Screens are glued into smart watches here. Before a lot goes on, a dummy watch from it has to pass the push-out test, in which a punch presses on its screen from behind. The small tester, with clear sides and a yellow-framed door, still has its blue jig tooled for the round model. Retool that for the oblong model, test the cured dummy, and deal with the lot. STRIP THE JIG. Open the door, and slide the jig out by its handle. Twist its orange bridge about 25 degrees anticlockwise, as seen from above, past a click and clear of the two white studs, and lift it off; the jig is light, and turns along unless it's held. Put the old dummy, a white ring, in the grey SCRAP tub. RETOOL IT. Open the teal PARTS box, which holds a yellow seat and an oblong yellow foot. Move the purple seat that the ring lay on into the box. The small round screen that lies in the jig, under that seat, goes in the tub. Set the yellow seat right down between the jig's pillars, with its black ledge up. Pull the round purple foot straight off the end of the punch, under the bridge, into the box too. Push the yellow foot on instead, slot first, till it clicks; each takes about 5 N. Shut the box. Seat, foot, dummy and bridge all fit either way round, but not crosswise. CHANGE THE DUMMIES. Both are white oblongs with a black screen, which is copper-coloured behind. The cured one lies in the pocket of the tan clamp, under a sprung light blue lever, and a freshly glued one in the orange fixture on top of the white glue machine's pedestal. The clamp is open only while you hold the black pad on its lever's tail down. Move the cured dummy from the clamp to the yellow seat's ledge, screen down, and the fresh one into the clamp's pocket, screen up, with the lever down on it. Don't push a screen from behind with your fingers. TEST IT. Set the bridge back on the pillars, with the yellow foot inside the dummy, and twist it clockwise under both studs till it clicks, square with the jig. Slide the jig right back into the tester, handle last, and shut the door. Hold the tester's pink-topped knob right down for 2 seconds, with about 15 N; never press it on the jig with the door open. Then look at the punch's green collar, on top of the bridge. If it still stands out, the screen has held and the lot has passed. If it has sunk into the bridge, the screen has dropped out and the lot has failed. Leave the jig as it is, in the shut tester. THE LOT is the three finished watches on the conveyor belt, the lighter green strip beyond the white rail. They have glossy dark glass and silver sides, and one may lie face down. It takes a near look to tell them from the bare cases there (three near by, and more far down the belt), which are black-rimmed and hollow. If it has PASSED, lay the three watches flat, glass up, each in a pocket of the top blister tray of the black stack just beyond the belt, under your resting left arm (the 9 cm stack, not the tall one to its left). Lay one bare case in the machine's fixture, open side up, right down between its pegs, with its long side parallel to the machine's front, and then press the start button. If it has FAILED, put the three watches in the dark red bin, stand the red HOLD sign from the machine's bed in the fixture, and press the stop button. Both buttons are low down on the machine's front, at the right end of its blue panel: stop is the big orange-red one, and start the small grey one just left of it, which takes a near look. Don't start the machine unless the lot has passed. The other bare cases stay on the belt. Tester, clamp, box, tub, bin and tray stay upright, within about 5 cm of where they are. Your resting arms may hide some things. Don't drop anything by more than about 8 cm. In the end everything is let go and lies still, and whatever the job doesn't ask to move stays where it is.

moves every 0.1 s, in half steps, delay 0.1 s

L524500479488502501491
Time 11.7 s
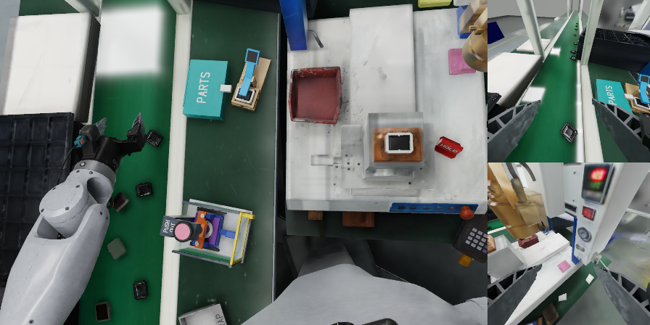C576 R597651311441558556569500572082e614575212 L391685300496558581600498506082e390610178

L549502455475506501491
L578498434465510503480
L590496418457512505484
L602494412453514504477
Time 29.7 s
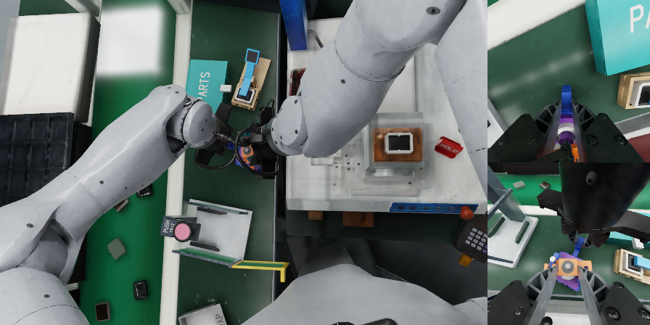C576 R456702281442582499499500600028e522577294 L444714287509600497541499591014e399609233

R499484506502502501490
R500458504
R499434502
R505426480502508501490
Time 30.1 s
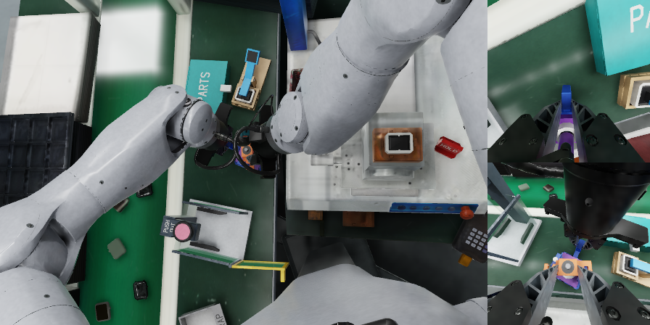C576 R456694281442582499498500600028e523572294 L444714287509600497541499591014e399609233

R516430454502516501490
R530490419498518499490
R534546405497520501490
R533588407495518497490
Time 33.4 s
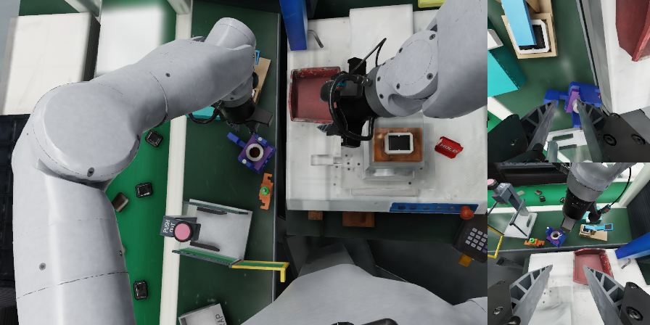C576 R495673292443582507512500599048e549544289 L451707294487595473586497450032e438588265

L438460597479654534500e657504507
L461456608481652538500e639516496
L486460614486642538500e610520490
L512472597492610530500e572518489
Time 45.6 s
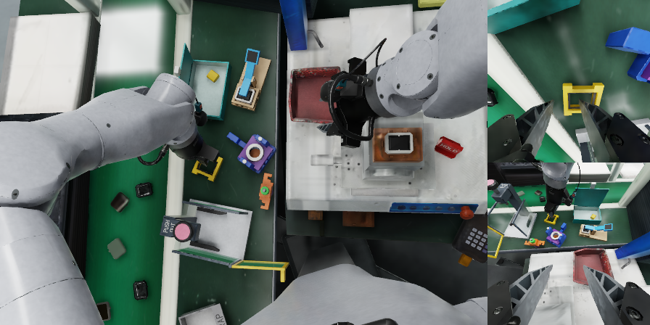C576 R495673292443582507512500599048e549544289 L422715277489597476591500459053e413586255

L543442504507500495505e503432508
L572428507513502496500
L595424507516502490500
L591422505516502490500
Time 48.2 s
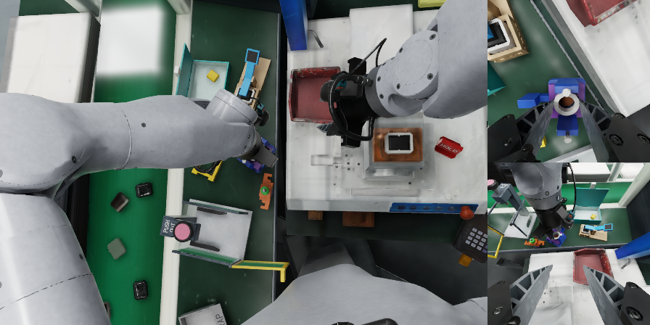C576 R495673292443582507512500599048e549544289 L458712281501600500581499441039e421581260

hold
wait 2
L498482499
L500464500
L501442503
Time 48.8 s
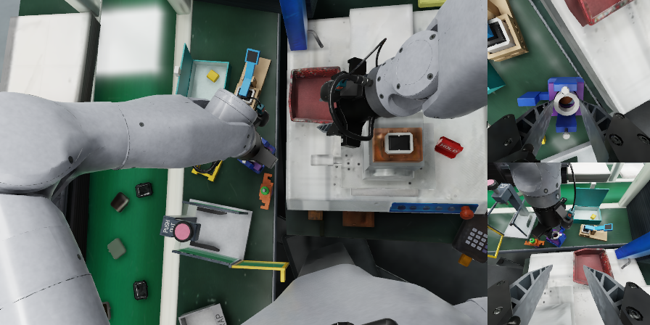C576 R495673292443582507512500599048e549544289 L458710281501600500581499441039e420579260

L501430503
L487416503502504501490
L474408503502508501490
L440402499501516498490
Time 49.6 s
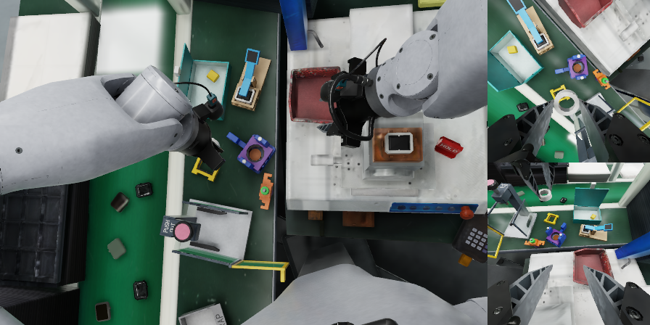C576 R495673292443582507512500599048e549544289 L438676278500600499566499425039e405551243

L397448428502524501490
L407470404500524500490
L417486394501524498490
L432504381499524497490
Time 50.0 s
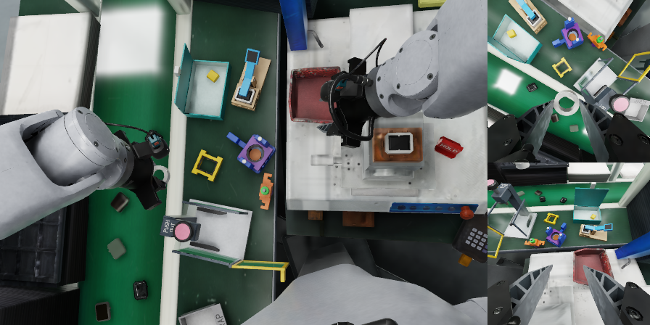C576 R495673292443582507512500599048e549544289 L415668259500600500546501411039e397539222

L442516375498524499490
L458532369498524499490
L470540369498524499490
L488548364496524498490
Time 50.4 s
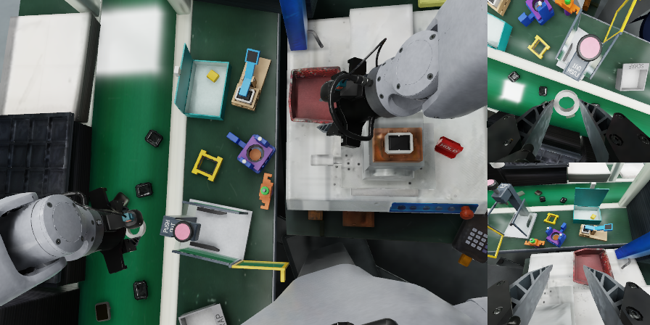C576 R495673292443582507512500599048e549544289 L405674234500600502527502404039e394537211

L498554365496524498490
L517562363495524497490
L530568365495524497490
L549570370495524497490
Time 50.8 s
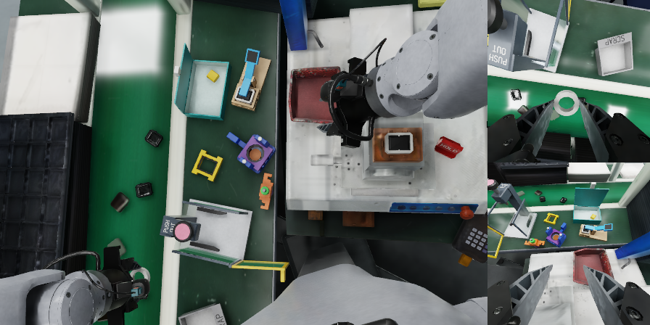C576 R495673292443582507512500599048e549544289 L405686210499600502506502400039e390546212

L562570377495524497490
L579570392493524496490
L586570404495524497490
L572570431497516496490e479618422
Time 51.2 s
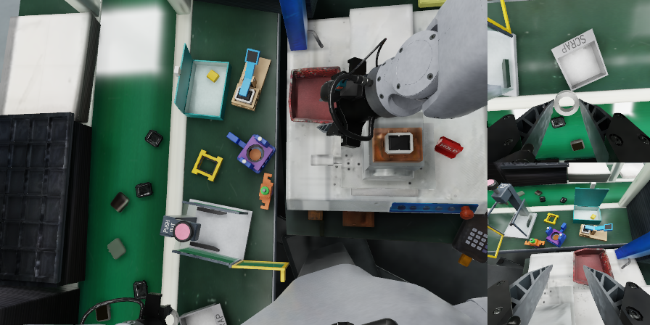C576 R495673292443582507512500599048e549544289 L418701190498600501485501401039e382569207

L550570449497508496490e492596422
L521560477
L507548486
L503526495
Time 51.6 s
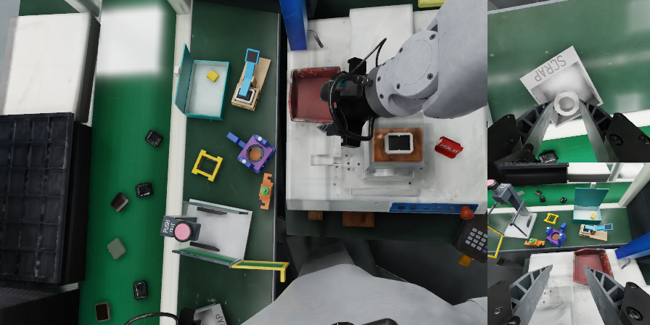C576 R495673292443582507512500599048e549544289 L424713184500600501481501402039e380584197

L503508495
hold
hold
hold
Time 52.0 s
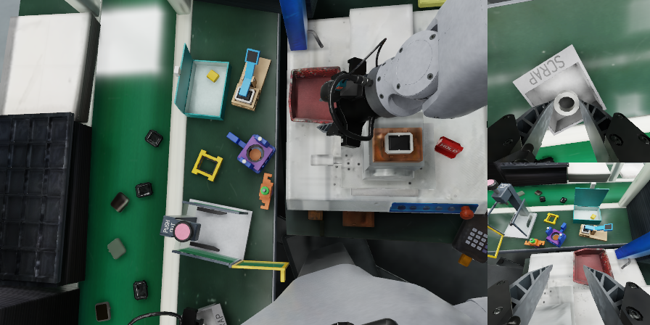C576 R495673292443582507512500599048e549544289 L425714183500600500481500402039e380586197

L500500500498498499514
L500500500498498499509
L499478502500500500506
L499456497
L479424519500490500500
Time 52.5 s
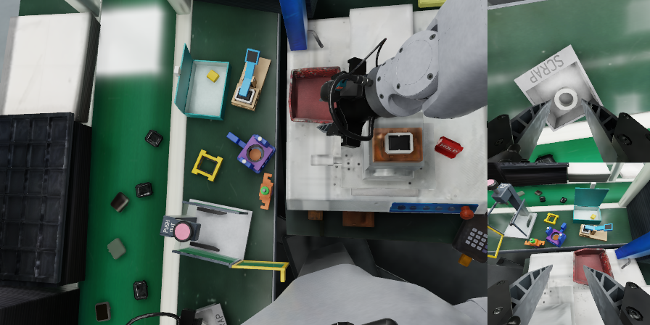C576 R495673292443582507512500599048e549544289 L425710182500600499482499402047e381580199

L457402541502482501500
L433394572504478502506
L422398584503476504506
L427408602502474505506
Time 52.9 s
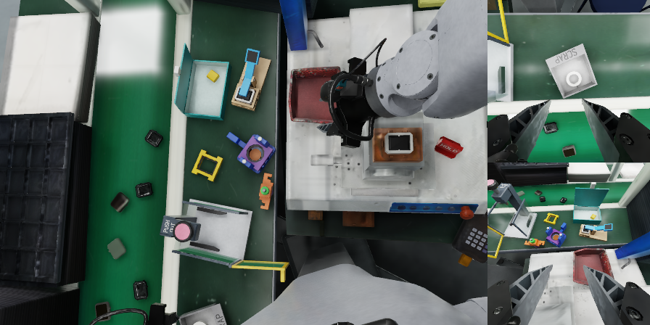C576 R495673292443582507512500599048e549544289 L415690192502600498499498400052e385556208

L437416612502474505500
L455432630505474503506
L469442639505474503505e551430501
L486460649505476503506e529468510
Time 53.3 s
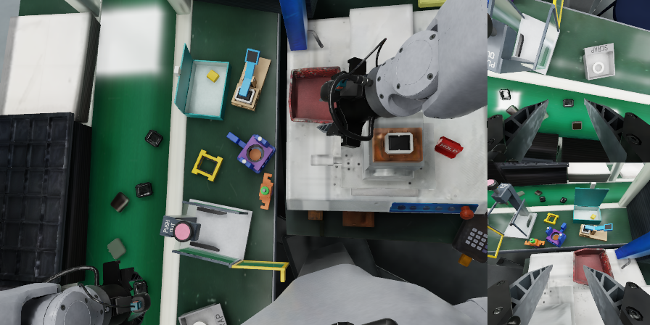C576 R495673292443582507512500599048e549544289 L406678212501600497520497402058e395536213

L501476650505476503500
L521494649504476500505
L537506644503474499500
L556520633503474499500
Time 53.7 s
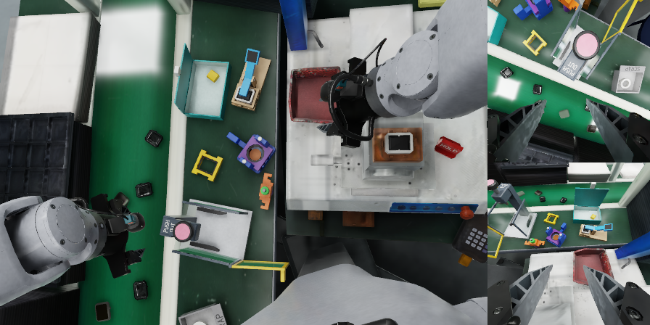C576 R495673292443582507512500599048e549544289 L407674241499600499540499408065e397536218

L570532624501474498500
L583542611501474498500
L591548604501476498500
L604556583499476497500
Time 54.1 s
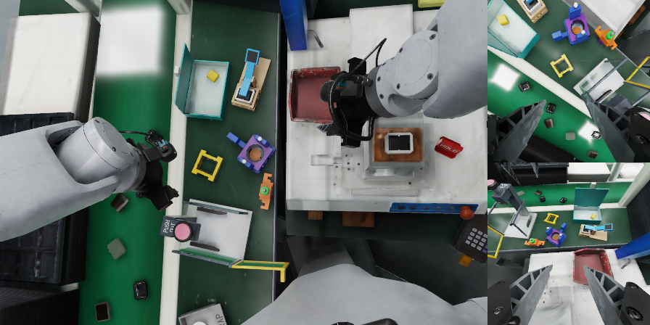C576 R495673292443582507512500599048e549544289 L421680266500600500559500419065e398550233

L612560572501474498500
L623564546499474497500
L627564532498476499500
L611554515498480499500
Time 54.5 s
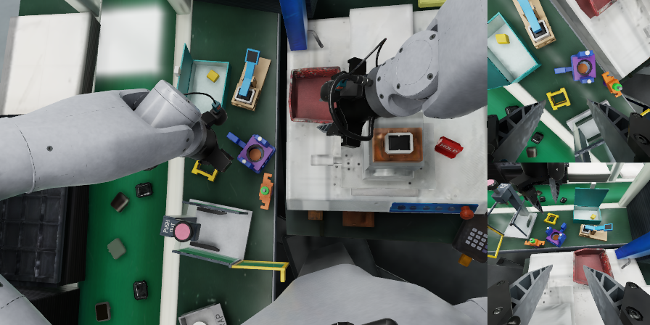C576 R495673292443582507512500599048e549544289 L446694281500600500577500436065e407566251

L594544505501484498500
L549524500501492498500
L519506498
hold
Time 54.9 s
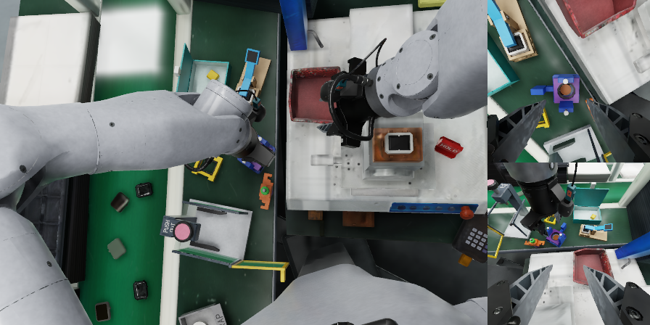C576 R495673292443582507512500599048e549544289 L458700281500600500581500441065e415576257

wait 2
L501530503
L501560503500502500500
L501568494
L503562495
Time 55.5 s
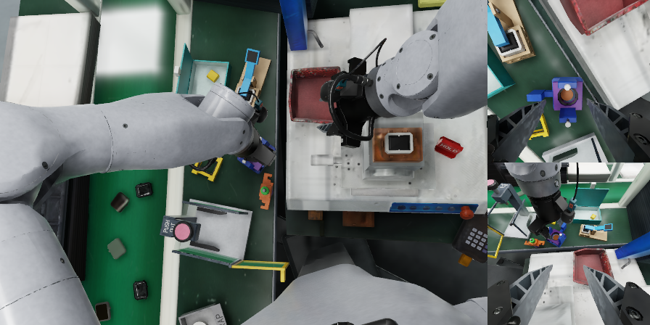C576 R495673292443582507512500599048e549544289 L458707282500600500581500441065e416580258

L502538496
L499518497
L500506500500500500460
L500502500500500500460
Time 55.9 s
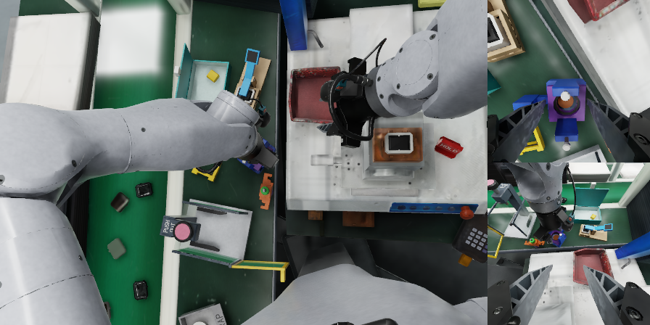C576 R495673292443582507512500599048e549544289 L458714281500600500581500441057e419585259

L501500498500500500460
L501500498500500500460
L501500498500500500460
hold
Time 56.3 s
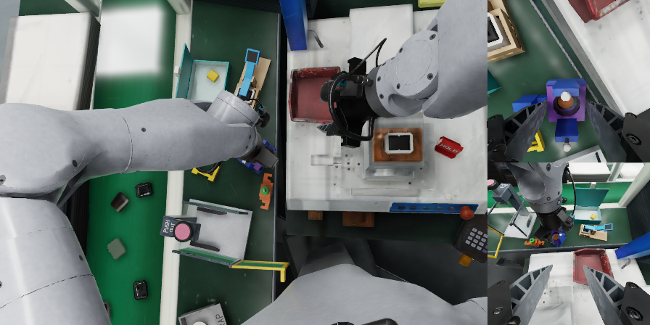C576 R495673292443582507512500599048e549544289 L458714281500600500581500441057e418584259

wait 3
L500490500
L500478500
L499464502
L498456504
L498452504
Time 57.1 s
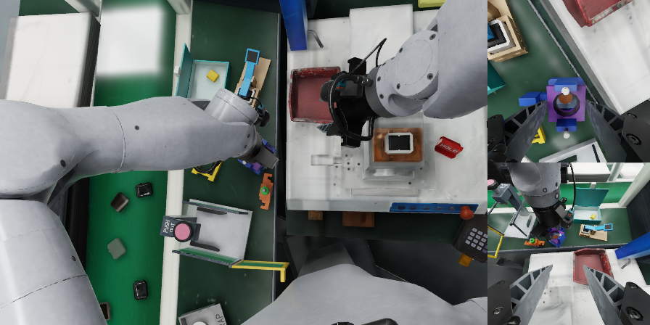C576 R495673292443582507512500599048e549544289 L458708281500600500580499441057e417580259

L498452504
L493442510500506500490
L489430517499510502490
L458468557499542506490
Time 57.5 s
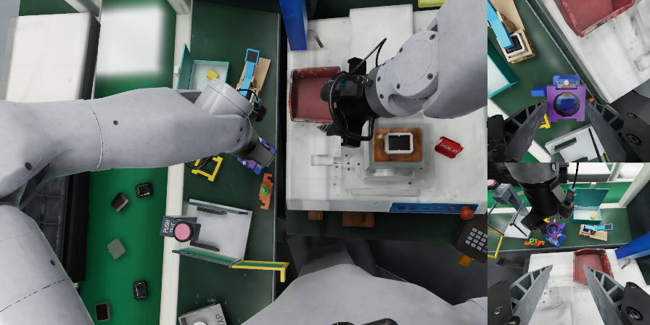C576 R495673292443582507512500599048e549544289 L457696282499600498578499438057e417573259

L432510591498572508490
L409530606498578513490
L411532607498582513490
L411530605499580515490
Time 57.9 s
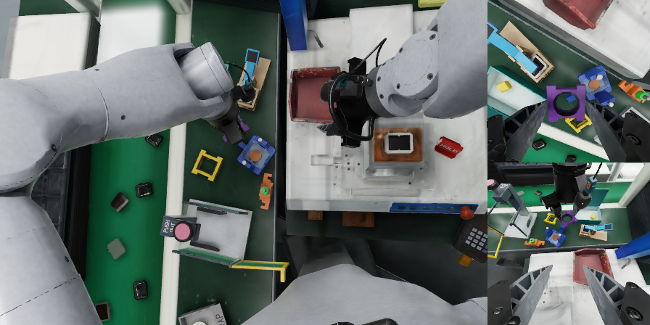C576 R495673292443582507512500599048e549544289 L445699298495600498538500407057e423573261

L412530604499578515490
L435544577499558511490
L456558552500536509490
L481558520498516504490
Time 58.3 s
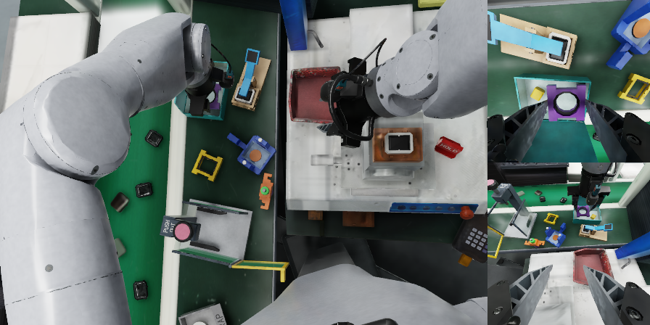C576 R495673292443582507512500599048e549544289 L430707316487599502488500401057e433583265

L495548506
L497524501
L497508501
L497498505
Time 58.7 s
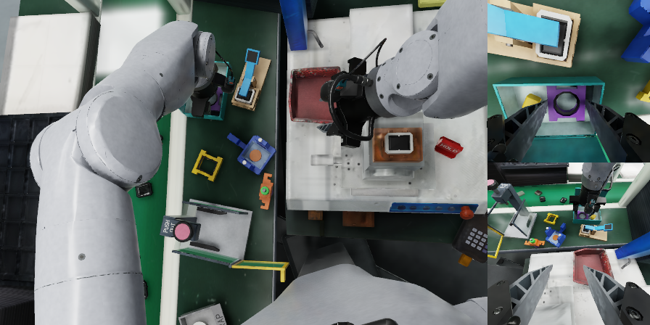C576 R495673292443582507512500599048e549544289 L429715317487599501484499401057e436594264

hold
hold
hold
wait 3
L500500500500500500514
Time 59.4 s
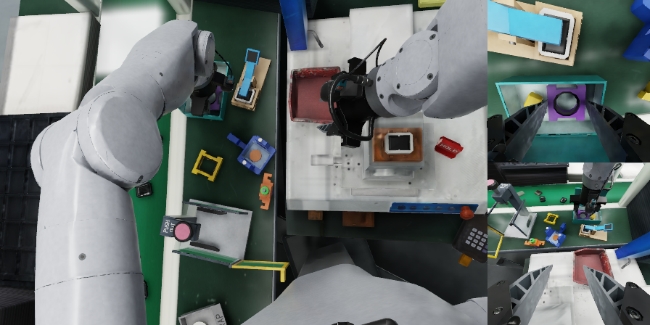C576 R495673292443582507512500599048e549544289 L429715318487599502484500401057e436594264

L500500500500500500507
L500478500
L500458500
L523448471504472497490
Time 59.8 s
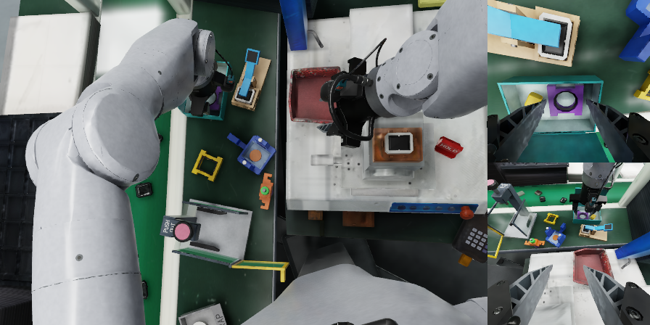C576 R495673292443582507512500599048e549544289 L429711318486599502484499401064e435589264

L547448437504446493490
L574462405502430487482
L581472397504418488486
L588480387503416486488
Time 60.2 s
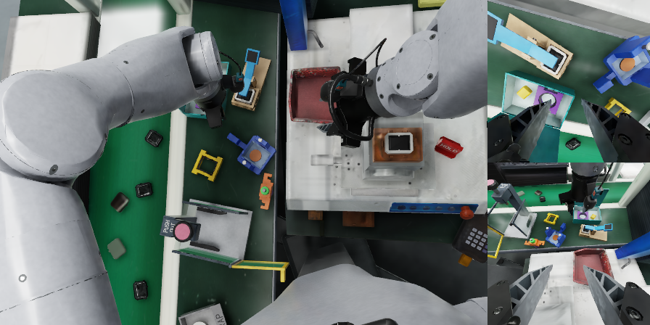C576 R495673292443582507512500599048e549544289 L439704305490599501528503404045e427577263

L589480388503416486494
L575484403500430487500
L564486416499444488500
L536492455499472493500
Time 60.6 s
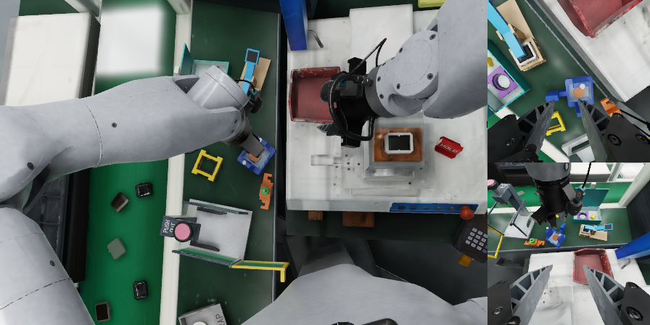C576 R495673292443582507512500599048e549544289 L455700285498600500576502435037e414577257

L513498484499494497500
hold
hold
hold
